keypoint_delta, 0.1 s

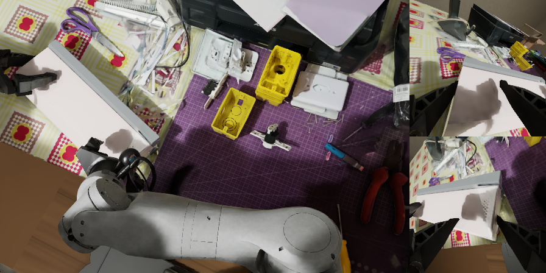R -187 897 202, -7 82 56, 71 44 -56, 82. L -358 896 404, 77 53 36, 60 -42 -68, 82. Camera 964, 0 96 26, 100 0 0

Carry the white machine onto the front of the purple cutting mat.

R489475511490482508488495518 L516488494504488488515494494
